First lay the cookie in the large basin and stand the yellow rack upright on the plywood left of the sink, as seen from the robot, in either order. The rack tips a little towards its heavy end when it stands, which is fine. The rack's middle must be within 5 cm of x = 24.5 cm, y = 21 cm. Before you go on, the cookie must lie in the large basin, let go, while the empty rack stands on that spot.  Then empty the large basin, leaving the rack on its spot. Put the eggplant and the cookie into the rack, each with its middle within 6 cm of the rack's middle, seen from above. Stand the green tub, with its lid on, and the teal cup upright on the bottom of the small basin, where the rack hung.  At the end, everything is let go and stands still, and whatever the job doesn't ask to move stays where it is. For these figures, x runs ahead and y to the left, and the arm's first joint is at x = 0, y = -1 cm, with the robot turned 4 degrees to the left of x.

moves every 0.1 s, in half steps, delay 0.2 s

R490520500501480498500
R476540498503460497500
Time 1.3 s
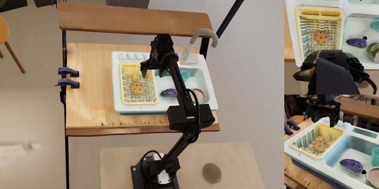C556 R545687386505600496401504483057

R467558499505444494500
R457568496506432492500
R461560494502444494500
R469546493501458496500
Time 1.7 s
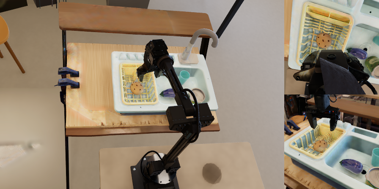C556 R541694388507600503410508457057

R484526494501478496500
R492512494497492497500
R493504496
R494504498
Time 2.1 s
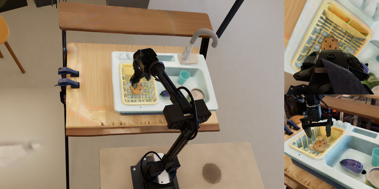C556 R537702388508599506423511438057

R495504496
R495502496
R494500498
hold
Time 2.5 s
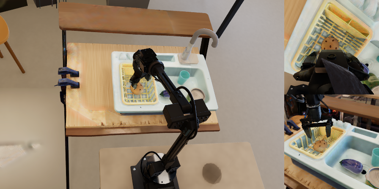C556 R537702388509599506423510437057

hold
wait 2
R503524503502502501500
R506550502500506500500
R506558502
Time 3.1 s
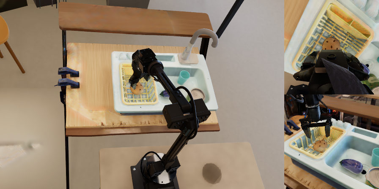C556 R536703388508599506423511437057

R509556502
R507542501
R507532501
R506516502
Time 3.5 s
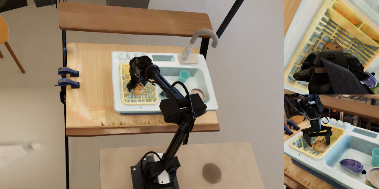C556 R536713388508599506424510435057

R506506502
R503506500500504500472
R503504500500504500472
R503504497500504500484
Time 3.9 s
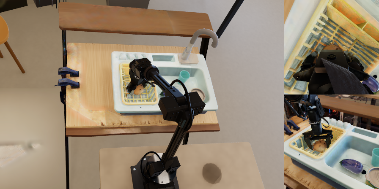C556 R537715389509599507424511436051

R501504498500502500489
R501502498500502500489
R501500498500502500489
hold
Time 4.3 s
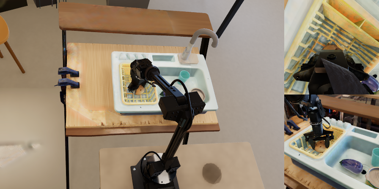C556 R537716389509599506423511437040

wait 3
R499488502502498501490
R496474505
R497452497
R499434489
R498404483
R499382479506498502490
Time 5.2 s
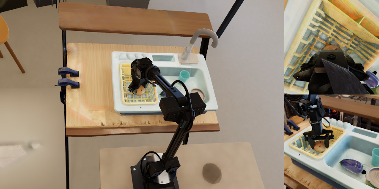C556 R538713387510599504423511437040

R513400487506498505490
R527424496505500504490
R564460511500508503490
R601482528500514503490
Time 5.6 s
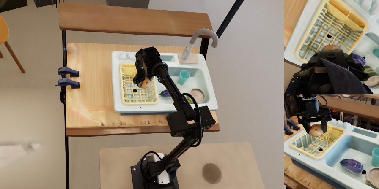C556 R539694384510599506424512437040

R623494533499522502490
R625496533497524500490
R624500532494522501490
R623502533496520502490
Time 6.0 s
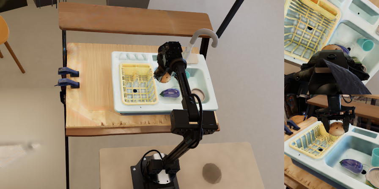C556 R559690389511599506418513443040

R618502532496520502490
R615506530496520502490
R581532518496514502490
R549560507497508503490
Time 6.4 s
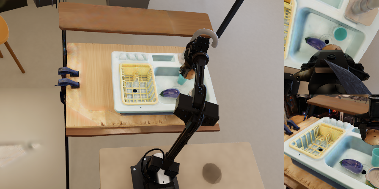C556 R582690396512599502412512454040

R520588501
R504610498499500502490
R498594496
R498572496
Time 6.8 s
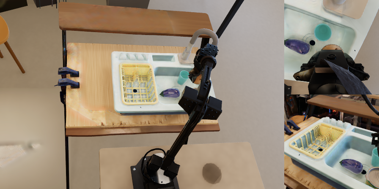C556 R592703397512599501410511459040

R501546498
R500532497
R500514500
hold
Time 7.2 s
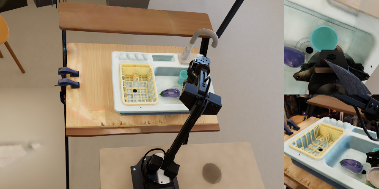C556 R591717397511599500410510457040

hold
hold
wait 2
R500498503498500499517
R500496503500500500517
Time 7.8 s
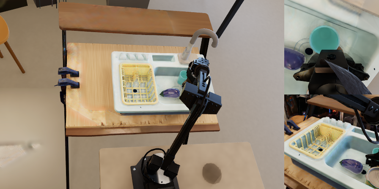C556 R591718397511599500410510457040

R500498500500500500511
hold
hold
hold
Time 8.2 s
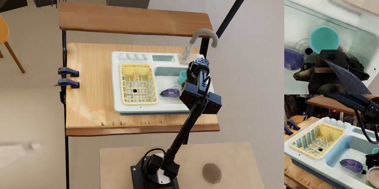C556 R591718397511599499410510458055

R497482500
R494466501
R492430504
R488400505504498501500
R477400509508500499482
R462414508506500499482
R421452508503506503491
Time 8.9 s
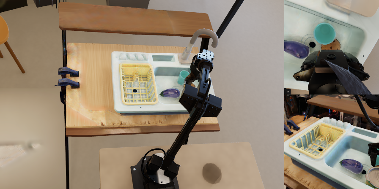C556 R591706396511599498409509459052

R390480508503514505500
R370492507501512506500
R365498503498512506500
R367498502499514507500
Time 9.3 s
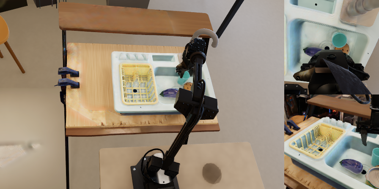C556 R576697399510600501405510469038

R365500501498514509500
R371502500498512506500
R375504501498512506500
R413530499497504503500
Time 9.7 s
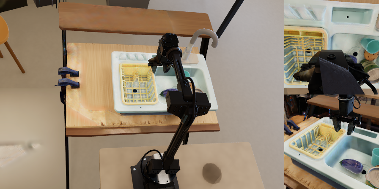C556 R551697400505600500402505483038

R450558495496498502500
R477566494
R494564495
R498548496
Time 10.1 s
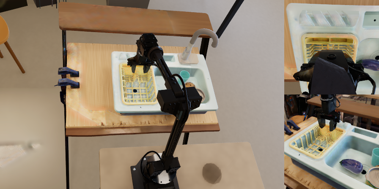C556 R535703400503600499401503487038

R500534497
R498518496
R497506497
R496502499
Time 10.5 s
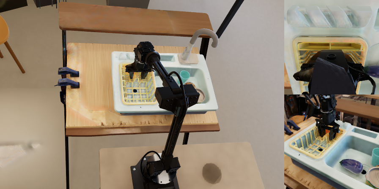C556 R535711399503600498401503487038

hold
R499502502502500501462
R500502500502500501462
R498502499500500500477
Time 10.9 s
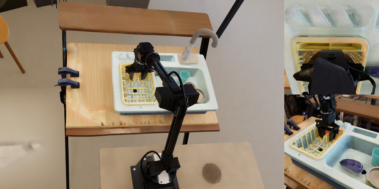C556 R535712399503600498401503487031

R498502499500500500482
R501500498500500500482
R500500500500500500482
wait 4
R502486501
R502474504502498501490
R501456506
R499442502
R496414502
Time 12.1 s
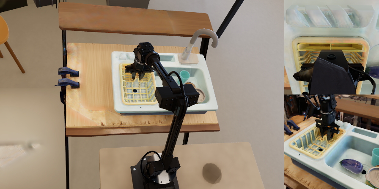C556 R535711399503600498401503487019

R492394501
R466420485502500501490
R439452468497500500490
R408478445487496497490
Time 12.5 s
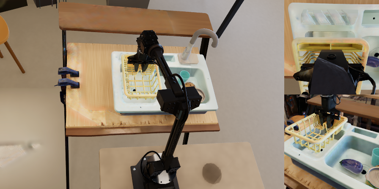C556 R535697399503600497401503488019

R389488437484494497490
R384492433483494499490
R384496433482494500490
R394504437481494498490
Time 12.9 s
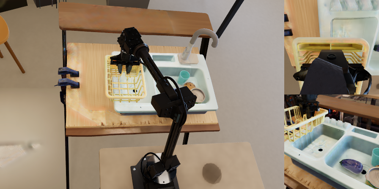C556 R517692389504599489401503490019

R405506443483494496490
R438536462491496498490
R468566479
R489592491
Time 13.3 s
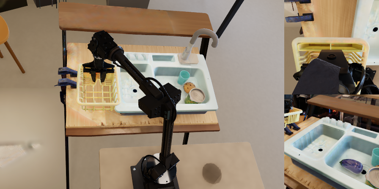C556 R498694378505597478401502488019

R503610497
R505596497496498499490
R504574498
R502548501
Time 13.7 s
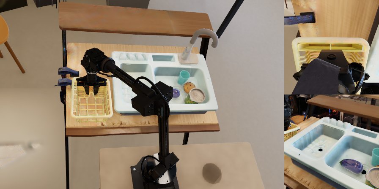C556 R495713376505597477401502487019

R502530501
R502512504
hold
hold
